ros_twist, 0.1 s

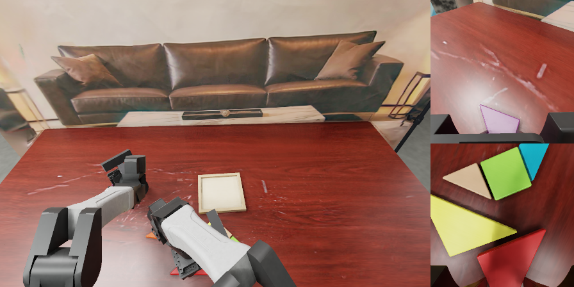R 316 55 17, 10 -25 -96, -92 -39 1, 46. L 587 301 15, 63 61 -48, 70 -72 1, 35. Camera 72 -33 702, 73 1 -68, 1 -100 -1

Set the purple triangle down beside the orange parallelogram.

right_twist: {linear: {x: 0.000, y: 0.000, z: 0.000}, angular: {x: 0.00, y: 0.00, z: 0.00}}
right_gripper: {position: 0.036}
left_twist: {linear: {x: 0.006, y: -0.001, z: 0.119}, angular: {x: 0.00, y: -0.21, z: -0.03}}
left_gripper: {position: 0.025}
